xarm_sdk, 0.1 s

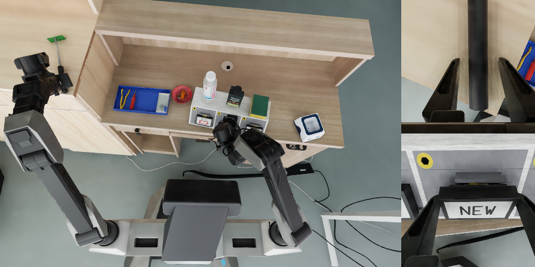R 429 -150 64, 80 -15 -58, -19 -98 -1, 76. L 518 494 278, 63 20 -75, 30 -95 0, 40. Camera 54 -10 1018, 33 -1 -94, 0 -100 1
right.set_servo_cartesian([429.5, -150.2, 63.6, -179.2, -54.4, -11.6])
right.set_gripper_position(613)
left.set_servo_cartesian([517.9, 494.4, 277.9, -179.9, -41.8, 17.5])
left.set_gripper_position(326)

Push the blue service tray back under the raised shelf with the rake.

right.set_servo_cartesian([429.6, -153.0, 59.1, -179.5, -53.4, -12.0])
right.set_gripper_position(282)
left.set_servo_cartesian([522.6, 496.1, 272.3, -180.2, -41.6, 17.5])
left.set_gripper_position(321)
